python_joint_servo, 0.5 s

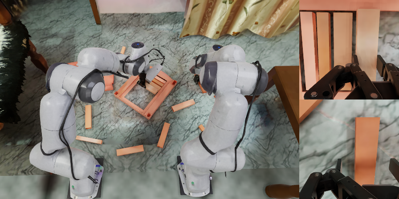R joints -6 28 -7 -122 6 150 -33, 555 -436 25, -1 -1 -100, -24 97 -1, 80. L joints -16 34 -15 -107 -1 138 -82, 528 -44 51, -11 -13 -99, -80 61 0, 35. Camera -129 -30 1114, 46 -3 -89, -3 -100 2
right.servo_j([-0.108, 0.492, -0.125, -2.124, 0.102, 2.609, -0.567])
right.gripper.move(0.080)
left.servo_j([-0.283, 0.601, -0.269, -1.867, -0.023, 2.417, -1.428])
left.gripper.move(0.035)

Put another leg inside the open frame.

right.servo_j([-0.118, 0.500, -0.116, -2.112, 0.122, 2.605, -0.592])
right.gripper.move(0.009)
left.servo_j([-0.288, 0.625, -0.263, -1.859, -0.020, 2.432, -1.425])
left.gripper.move(0.049)
